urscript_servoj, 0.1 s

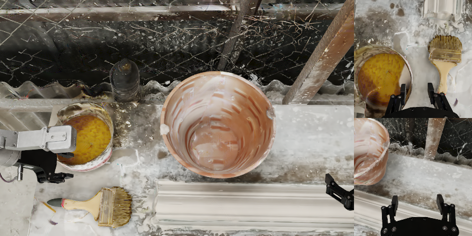R joints -5 14 23 -118 -15 56 52, 462 -326 199, 79 20 -58, 26 -97 1, 71. L joints -66 44 79 -57 -22 7 -68, 512 238 107, 7 -47 -88, -100 -9 -3, 39. Camera 298 -3 856, 40 0 -92, 0 -100 0
servoj([-0.0824, 0.2460, 0.4095, -2.0557, -0.2535, 0.9692, 0.9086]) # right
rq_move(0) # right
servoj([-1.1582, 0.7604, 1.3854, -0.9931, -0.3759, 0.1268, -1.1796]) # left
rq_move(113) # left

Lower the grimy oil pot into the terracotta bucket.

servoj([-1.1583, 0.7300, 1.3750, -0.9146, -0.4019, 0.0933, -1.2024]) # left
rq_move(111) # left
